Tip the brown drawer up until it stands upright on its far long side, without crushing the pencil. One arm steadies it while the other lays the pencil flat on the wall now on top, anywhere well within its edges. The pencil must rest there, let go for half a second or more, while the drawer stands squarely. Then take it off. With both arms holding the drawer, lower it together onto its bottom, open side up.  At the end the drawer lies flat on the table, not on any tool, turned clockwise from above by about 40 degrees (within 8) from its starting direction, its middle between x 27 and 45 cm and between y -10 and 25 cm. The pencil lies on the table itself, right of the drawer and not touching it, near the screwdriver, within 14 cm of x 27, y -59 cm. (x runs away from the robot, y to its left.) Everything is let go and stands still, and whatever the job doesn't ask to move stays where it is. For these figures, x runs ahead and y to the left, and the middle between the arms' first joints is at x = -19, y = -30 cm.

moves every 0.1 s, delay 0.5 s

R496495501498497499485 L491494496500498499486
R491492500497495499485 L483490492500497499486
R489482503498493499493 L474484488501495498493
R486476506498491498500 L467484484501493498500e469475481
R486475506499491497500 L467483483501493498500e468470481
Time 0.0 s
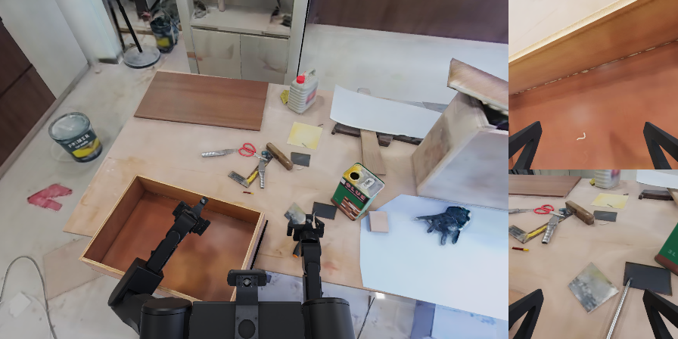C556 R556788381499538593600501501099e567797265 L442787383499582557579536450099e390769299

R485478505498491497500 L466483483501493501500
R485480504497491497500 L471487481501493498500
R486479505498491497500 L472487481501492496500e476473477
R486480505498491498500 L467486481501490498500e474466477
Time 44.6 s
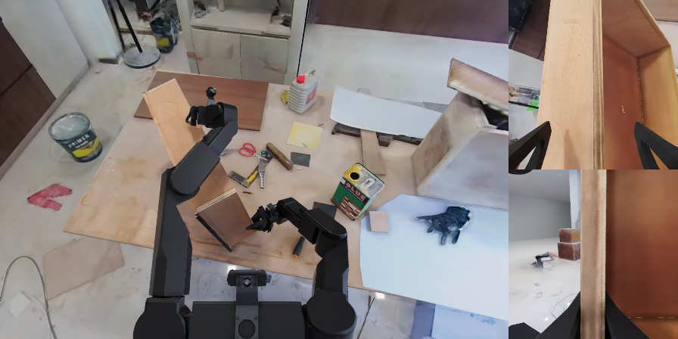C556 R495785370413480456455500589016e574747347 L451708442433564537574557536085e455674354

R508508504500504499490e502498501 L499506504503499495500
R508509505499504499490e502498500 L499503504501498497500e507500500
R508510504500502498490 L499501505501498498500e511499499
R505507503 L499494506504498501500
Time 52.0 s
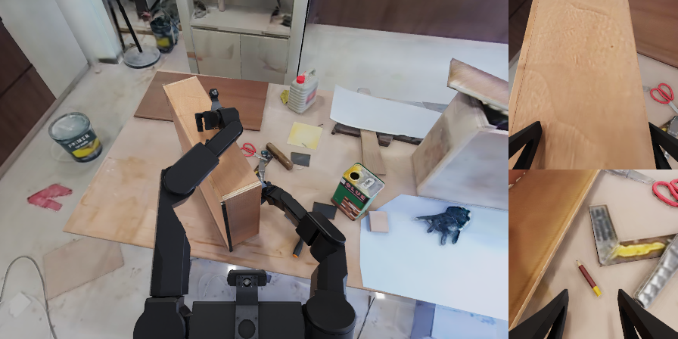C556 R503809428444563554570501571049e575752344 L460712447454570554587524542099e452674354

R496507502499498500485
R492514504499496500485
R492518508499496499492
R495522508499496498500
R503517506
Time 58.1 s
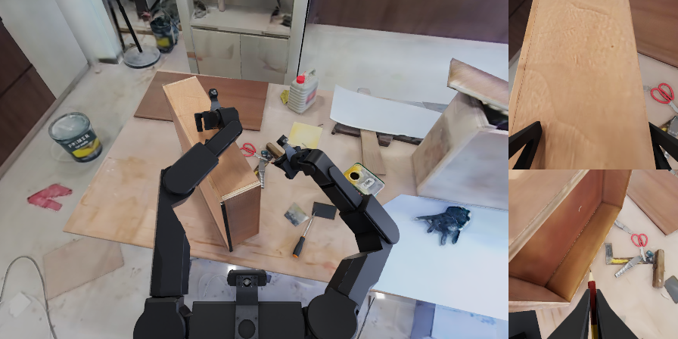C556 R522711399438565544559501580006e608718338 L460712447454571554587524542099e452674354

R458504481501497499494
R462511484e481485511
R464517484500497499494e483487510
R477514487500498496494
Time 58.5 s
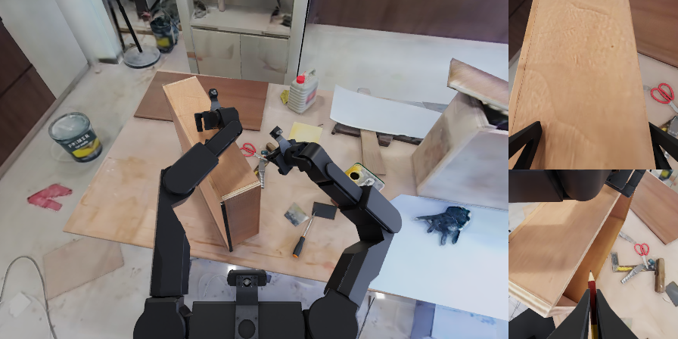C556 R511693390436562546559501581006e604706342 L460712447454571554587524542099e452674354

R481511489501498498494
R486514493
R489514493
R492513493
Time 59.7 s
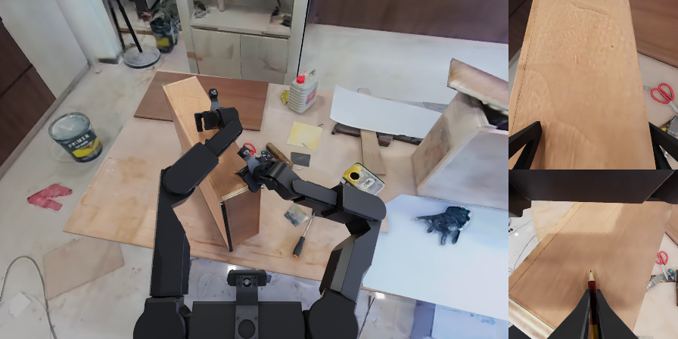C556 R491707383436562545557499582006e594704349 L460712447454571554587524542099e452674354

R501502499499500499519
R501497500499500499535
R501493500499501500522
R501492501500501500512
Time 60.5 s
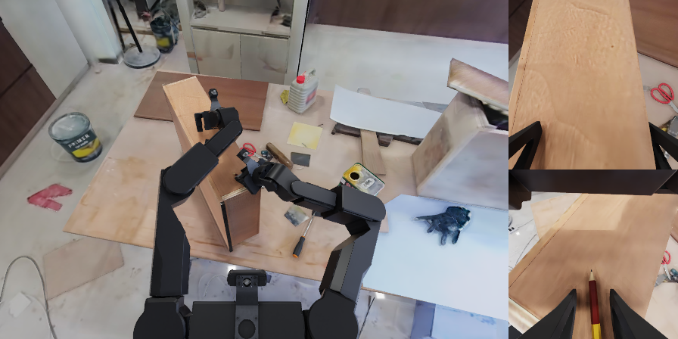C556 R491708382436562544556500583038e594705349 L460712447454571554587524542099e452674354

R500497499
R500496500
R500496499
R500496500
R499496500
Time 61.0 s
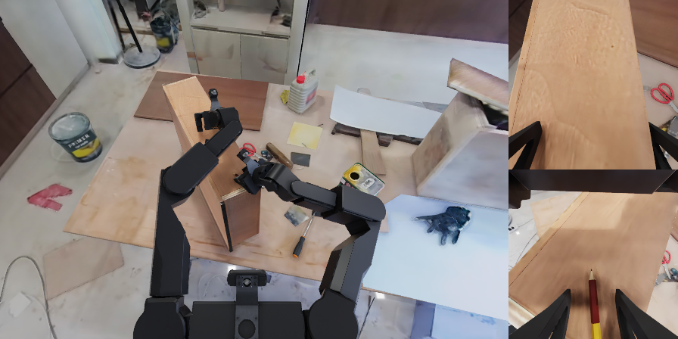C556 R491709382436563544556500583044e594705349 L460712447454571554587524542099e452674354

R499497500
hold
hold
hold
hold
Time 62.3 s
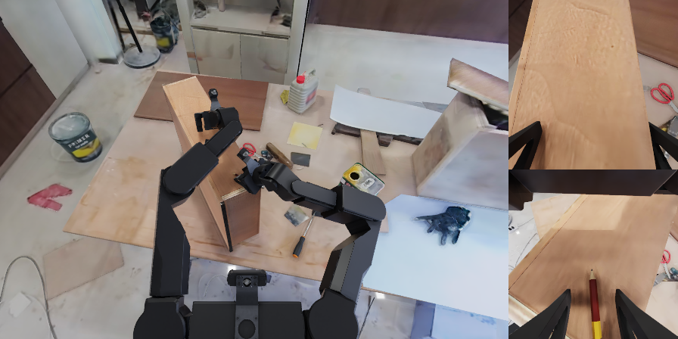C556 R491708382436563544557500582044e594704349 L460712447454571554587524542099e452674354

R501511499499500499460
R501510499499500499460
R501510499499500499470
R501509499499500499491
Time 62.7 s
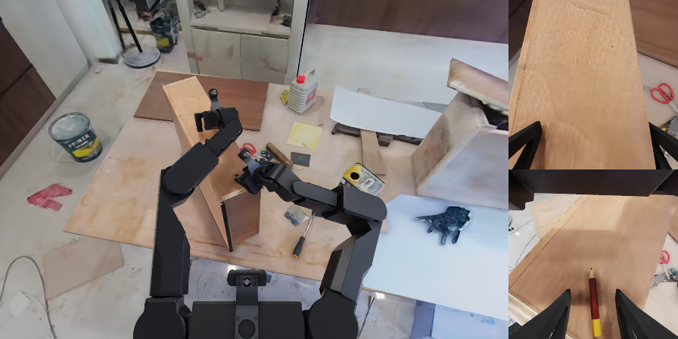C556 R492708382436562545557500582044e594704348 L460712447454571554587524542099e452674354

R501508499
R501508499
R500508499
R502496499
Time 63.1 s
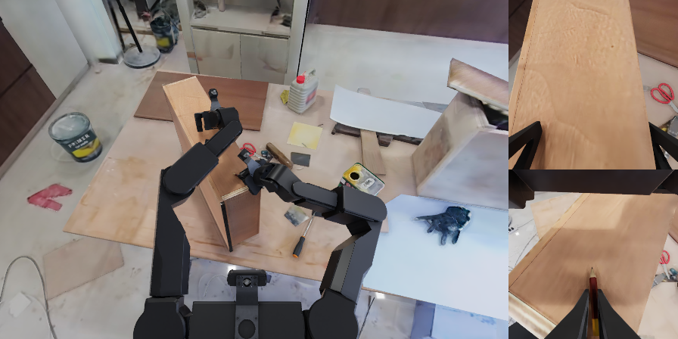C556 R492708382435562545557499582006e594704348 L460712447454571554587524542099e452674354

R504484499
R519467499
R532452501501502501496
R541454505504505503496
R539460505505504504496
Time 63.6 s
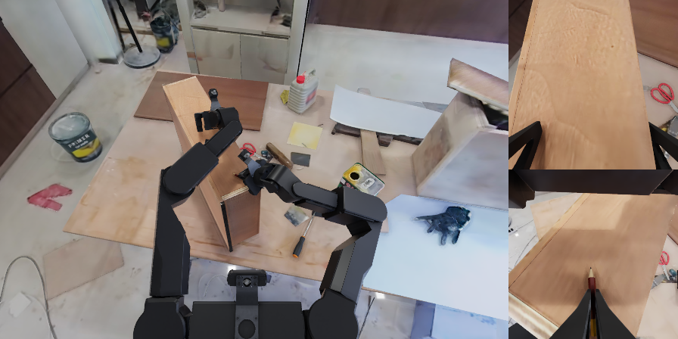C556 R492708382435561545557499582004e596704348 L460712447454571554587524542099e452674354

R537473500503502502496e529486476
R524477501504502502496e520484482
R526481501505504501496
R528491498503503501496
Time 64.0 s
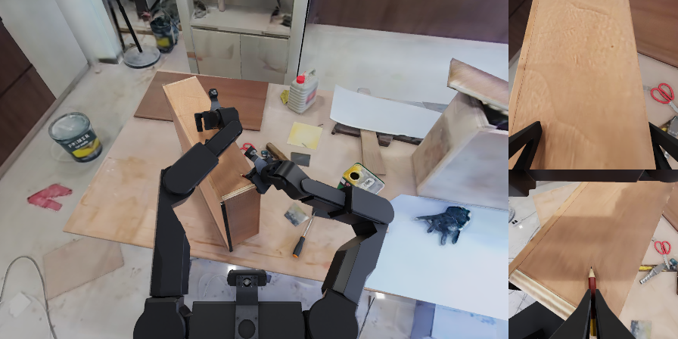C556 R500703380438566542557502582004e600702345 L460712447454571554587524542099e452674354

R536496498502503501496
R524493499502502501496
R519500499502503502496
R521506497503503502496e517504479
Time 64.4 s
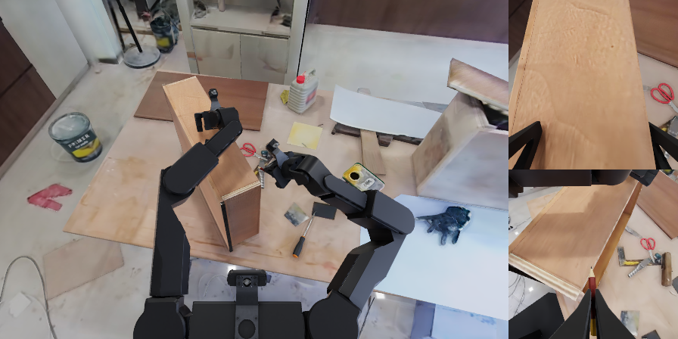C556 R513697381438564545560502580004e611699336 L460712447454571554587524542099e452674354

R531513497502505501496e523507471
R522506499501504501496
R514511498501502501496
R516515498502503501496
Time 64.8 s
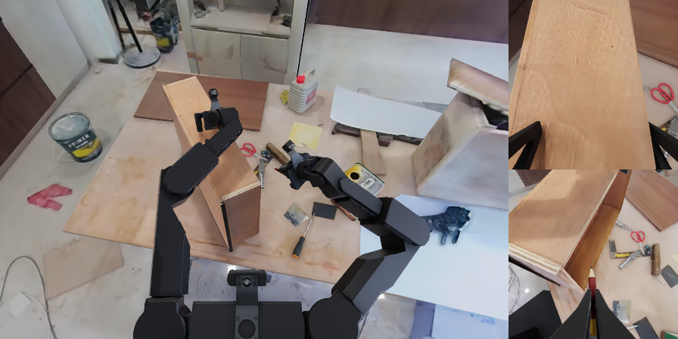C556 R524699381441565548564500577004e619700328 L460712447454571554587524542099e452674354

R525523498501505500496
R517512500501504500496
R513513499501503500496
R515517500503504500496
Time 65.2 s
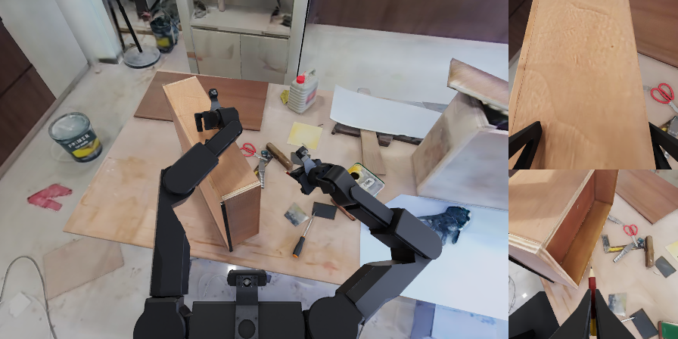C556 R534705380442563552567501574004e626703318 L460712447454571554587524542099e452674354

R523528499501506500496
R514517499500503500496
R512514500501503500496
R514517502503504501496
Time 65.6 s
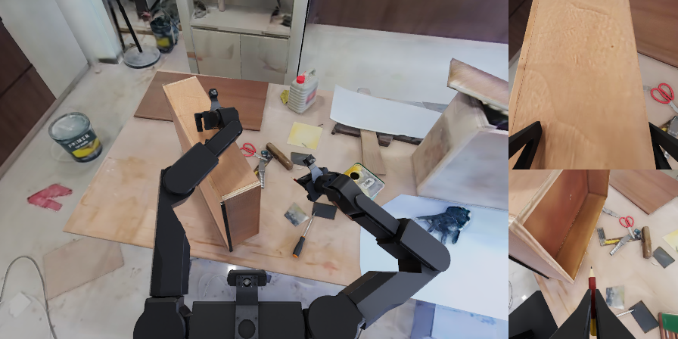C556 R541713380445563555571501570004e630707311 L460712447454571554587524542099e452674354

R520529499500506500496
R513518499500504499496
R509514500501503500496e503507491
R512518502503504501496e503508489
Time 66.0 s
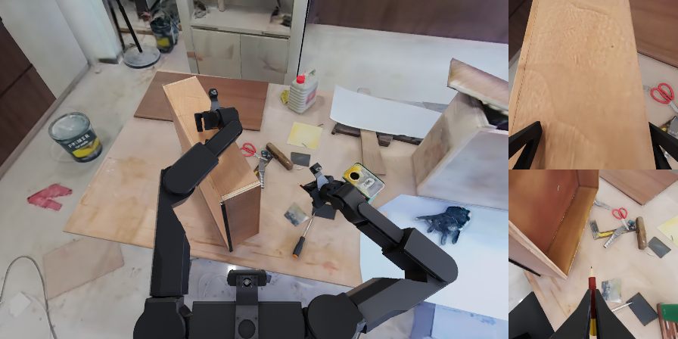C556 R548722380449563558575501566004e633709305 L460712447454571554587524542099e452674354

R518527501501506501496
R514511502502504500496
R511512502502503500496
R513520504502505500496
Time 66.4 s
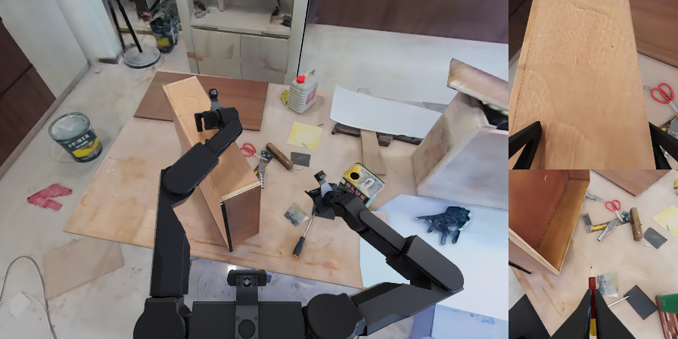C556 R553733379452564560579501561004e635710300 L460712447454571554587524542099e452674354

R518532501499506500496
R512519502500504500496
R513518504501504500496
R515521507503505500496
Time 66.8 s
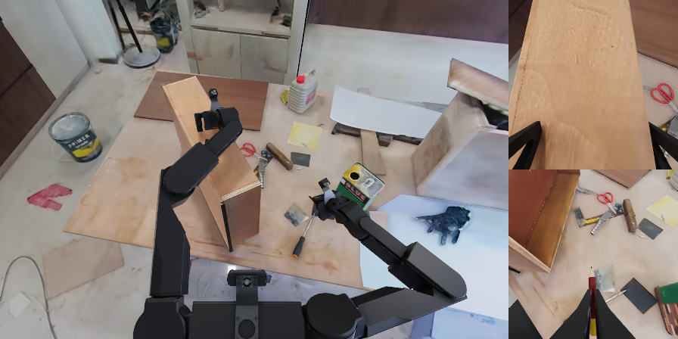C556 R559743380456562565583500556004e637713295 L460712447454571554587524542099e452674354

R521534504500506499496
R515520504500505500496
R514518506500505500496
R514521508502504500496
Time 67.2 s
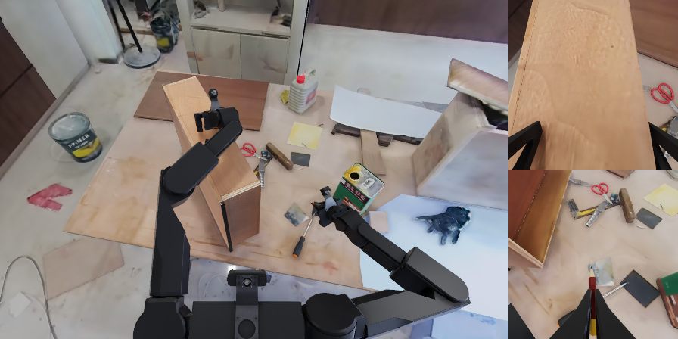C556 R562753378458562566585501553004e637714293 L460712447454571554587524542099e452674354

R518534505500505499496
R514523505500504499496e499511500
R510521506501504500496e498513501
R510521510503505501496
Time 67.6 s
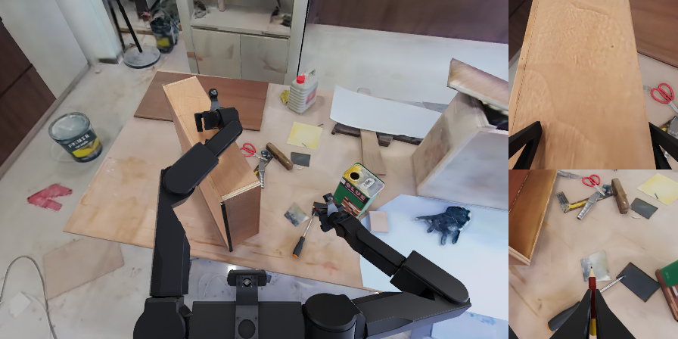C556 R567764378462562568588502548004e638715292 L460712447454571554587524542099e452674354

R510528511502504501496
R507518509502503501496
R508523507501503500496
R505526508502502500496
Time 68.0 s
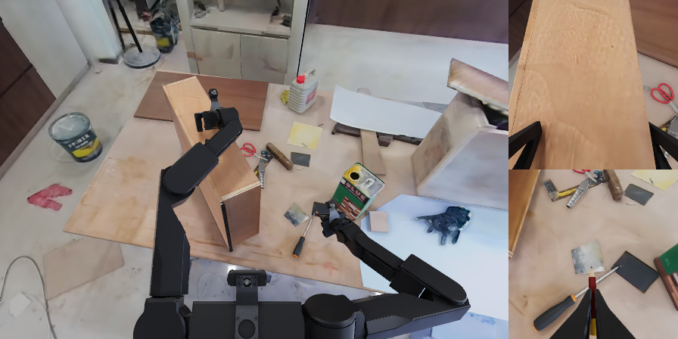C556 R572777377466564569590501543004e637718291 L460712447454571554587524542099e452674354

R507537507500503500496
R505524506
R505523507501502500496
R505525510503502500496
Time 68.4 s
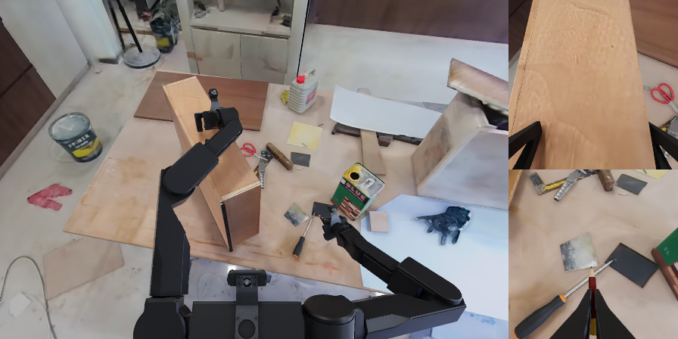C556 R576785378469563571592501539004e637722292 L460712447454571554587524542099e452674354

R504538506500503500496
R502526505e493521503
R503522507e493520502
R503519512503502501496
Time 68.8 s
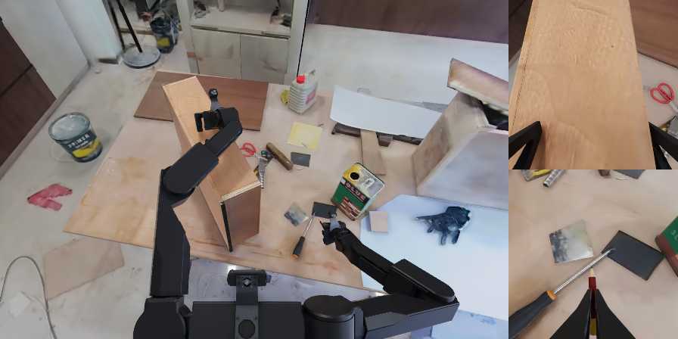C556 R578796378471563572593501537004e635727293 L460712447454571554587524542099e452674354

R504517514503502501496
R502515512503502501496
R502513511502502500496
R500509509
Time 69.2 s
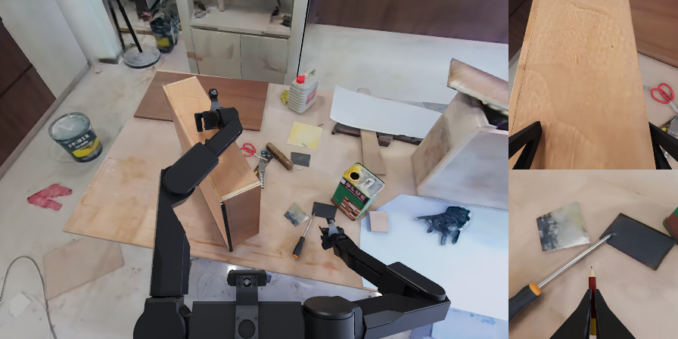C556 R579810376472565571593501536004e633734295 L460712447454571554587524542099e452674354

R499504509
R499504508
R498504508
R497504508
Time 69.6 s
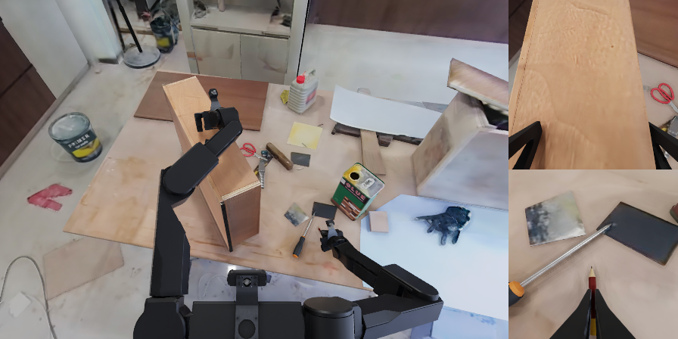C556 R581818378473564572594501534004e631739296 L460712447454571554587524542099e452674354

R497504507
R497504507
R498502506501500500522
R498501506501500500522
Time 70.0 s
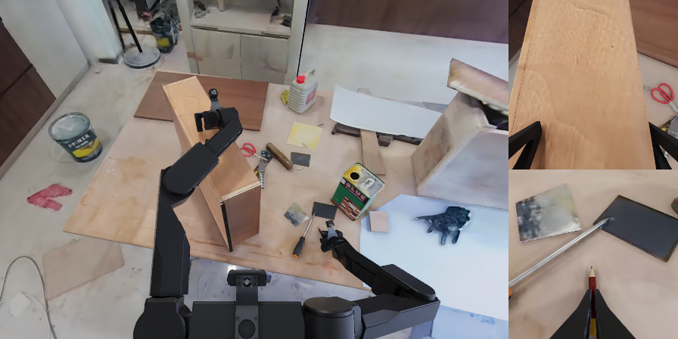C556 R581820378473564573594501534004e630740296 L460712447454571554587524542099e452674354

R498496505501501500536
R497489506501500501522
R497489507502500501511
R497490509
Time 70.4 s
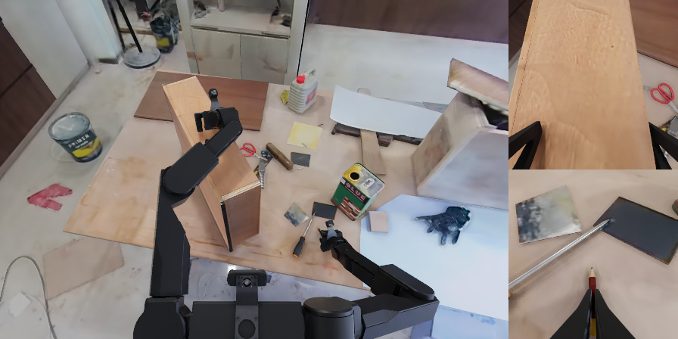C556 R581820379473563573594501534006e630741296 L460712447454571554587524542099e452674354

R500491509
R500492509
R500492509
R500492509
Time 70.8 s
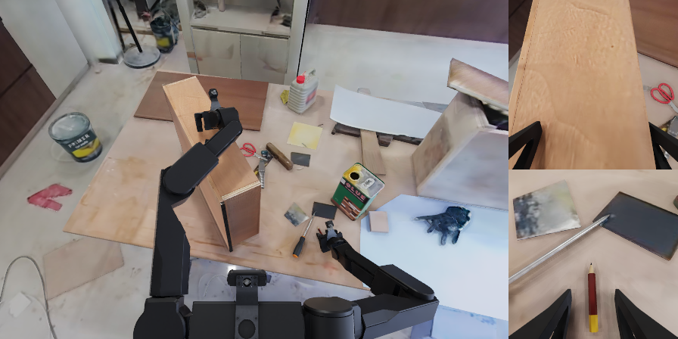C556 R580820378473564572594501534043e630741296 L460712447454571554587524542099e452674354

R500493508
R500494507
R500496505
R500497504
R500498503
R500498502
R500498501
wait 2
R499489501500499500521
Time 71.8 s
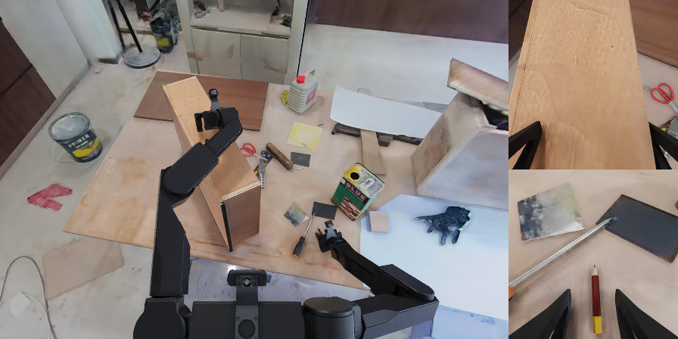C556 R580820378473563572594501534043e630741296 L460712447454571554587524542099e452674354

R498478501500499500521
R493457503501494501511
R488444505502489502500
R484448507504485503500
R479459506503483503500
R480476504502483502500
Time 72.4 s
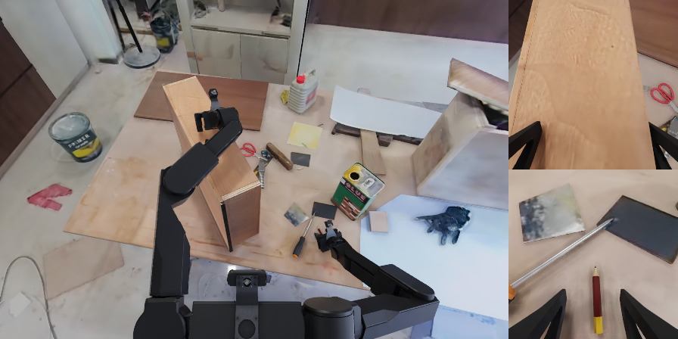C556 R580819378473564572594501535058e631739296 L460712447454571554587524542099e452674354

R482480505503482503500
R486488507502483502500
R488494510502484501500
R481498509502484502500e491512516
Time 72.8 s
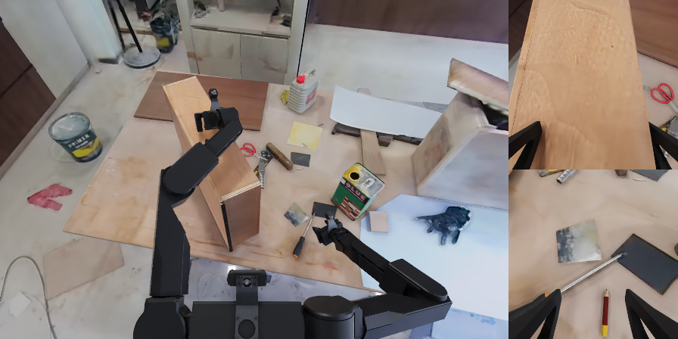C556 R572800380456561566585504553063e634730295 L460712447454571554587524542099e452674354

R480499508501484502500e489514518
R481500508501484503500
R483500511502484502500
R483500512502484502500
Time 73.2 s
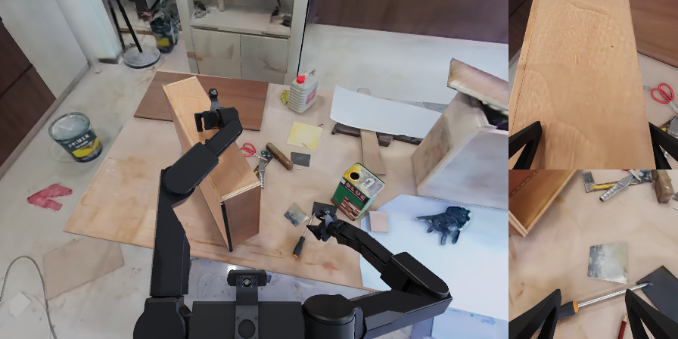C556 R565792380438557554568505573063e633729298 L460712447454571554587524542099e452674354

R481503510502483503500
R481506508501483503500
R481507507500484502500
R479505507500484502500
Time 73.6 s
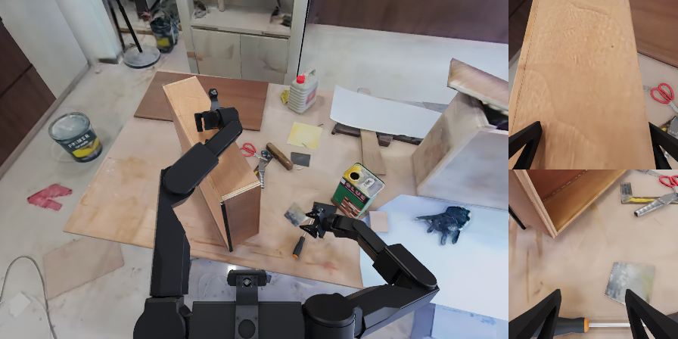C556 R555791380423553536546506589063e629733305 L460712447454571554587524542099e452674354

R477504507500484503500
R476505507500484504500
R475504506500484505500
R472500506500485506500
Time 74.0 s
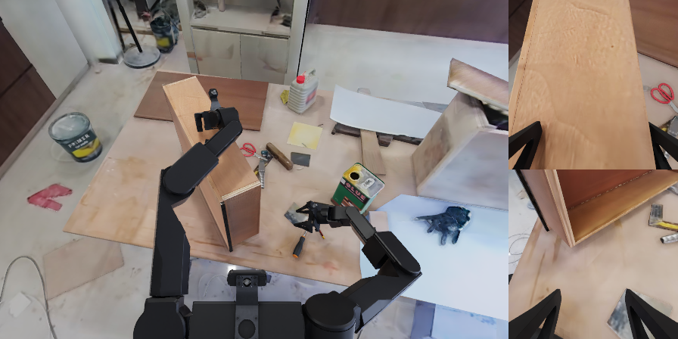C556 R546790382412547513517504599063e620736318 L460712447454571554587524542099e452674354

R470498505501484507500
R467499499499486510500
R464503494497488512500
R468508488495492512500
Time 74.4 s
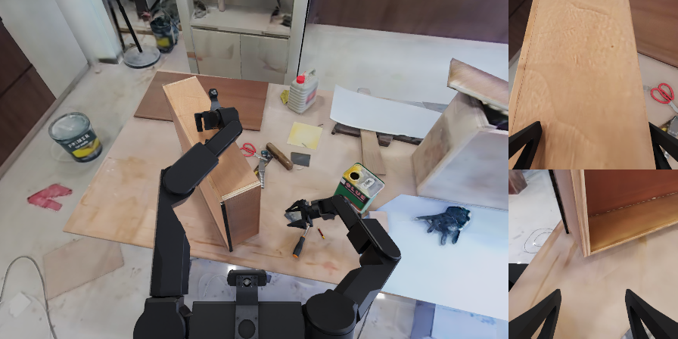C556 R538792382410542492493503600063e611738329 L460712447454571554587524542099e452674354

R470507486493496513500
R472505485492497516500
R473511482491495514500e472513508
R482517484493496506500e479509506
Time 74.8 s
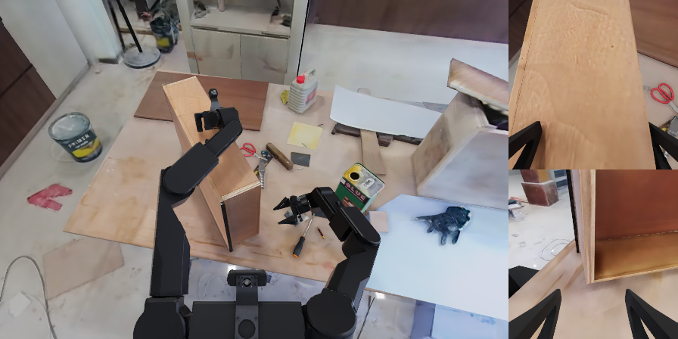C556 R523789382407524471470498595063e596738341 L460712447454571554587524542099e452674354

R486515487494496504500
R487508489494497508500
R484513487494497506500
R487513487496497503500
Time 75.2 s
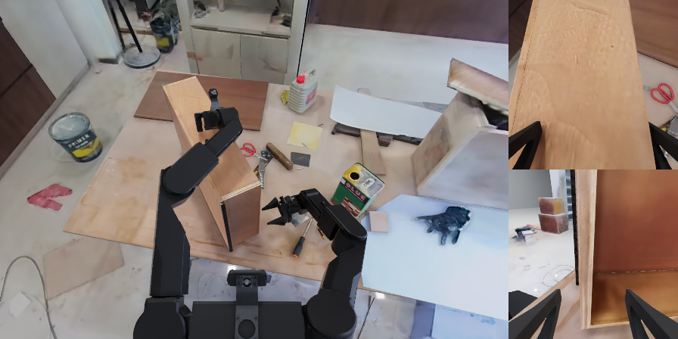C556 R512786379406499465465497594063e587741345 L460712447454571554587524542099e452674354

R491513490497499501500
R494510492497500502500
R492510491496500502500
R490509490496500502500
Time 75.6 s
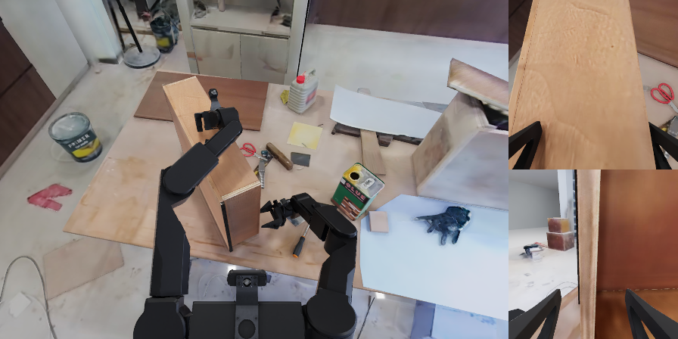C556 R506786377409486462462498592063e581743347 L460712447454571554587524542099e452674354

R492507493497500502500
R493505493497500502486
R492505493497500503486
R492506493497500503493e494504500
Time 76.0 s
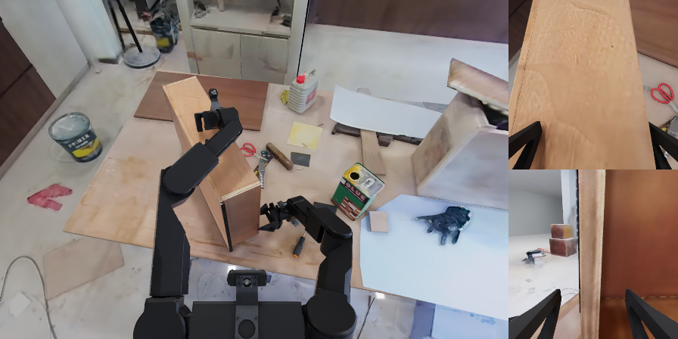C556 R504788375409483461461499592063e578745347 L460712447454571554587524542099e452674354

R494507493498500501491e494503501
R497509493499498498490
R500505496499499499494
R500506496
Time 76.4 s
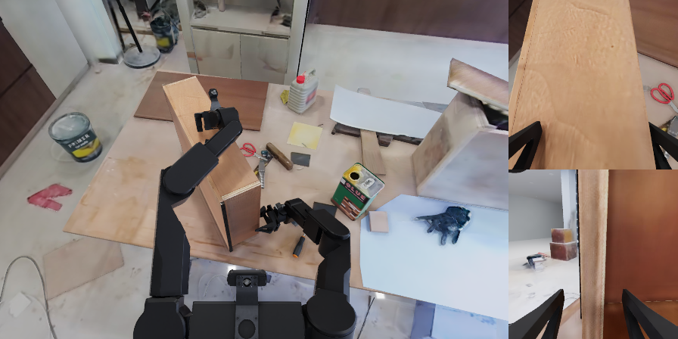C556 R502788374410480462461499592049e577747347 L460712447454571554587524542099e452674354

R499506496
R499506497
R499504498499499499460
R499503499500500499460
